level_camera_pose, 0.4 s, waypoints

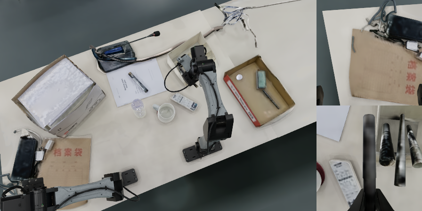R 148 1152 419, -18 97 18, 77 2 64, 12. L -466 979 -122, -52 85 -9, -17 0 99, 98. Camera 1331, 0 97 23, 100 0 0
R537788355482597518577502564012 L383745220448585491483500599098

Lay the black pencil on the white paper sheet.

R501793364485597520581500559000
